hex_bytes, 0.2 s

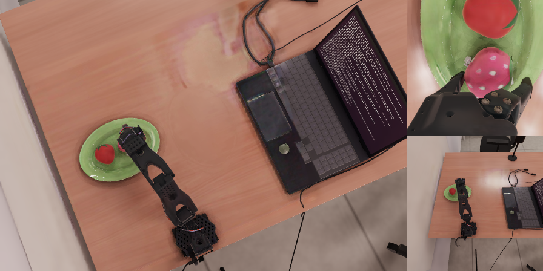R -183 1559 305, 0 100 -1, -41 0 91, 70. Camera 1587, 0 98 21, 100 0 0

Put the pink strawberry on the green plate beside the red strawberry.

80D8067E38047FF7F260E
